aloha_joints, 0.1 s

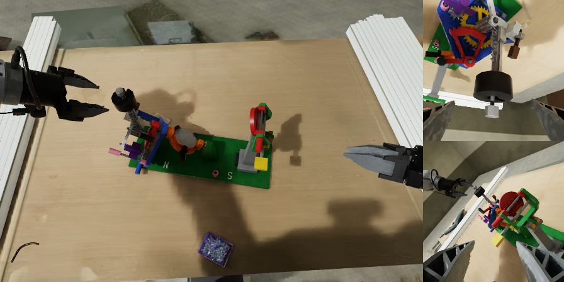R joints -11 36 10 -126 106 42 47, 278 -246 341, 47 81 -35, 53 -58 -62, 42. L joints -58 -54 97 -83 70 11 63, 479 253 277, 27 -69 -67, 90 43 -7, 78. Camera 101 15 757, 46 -2 -89, -5 -100 0
[-1.006, -0.944, 1.691, -1.452, 1.225, 0.191, 1.094, 0.94, -0.191, 0.622, 0.178, -2.207, 1.845, 0.738, 0.827, 0.51]

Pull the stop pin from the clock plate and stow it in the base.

[-0.983, -0.775, 1.815, -1.525, 1.034, 0.061, 1.097, 0.95, -0.191, 0.622, 0.178, -2.207, 1.845, 0.738, 0.827, 0.50]
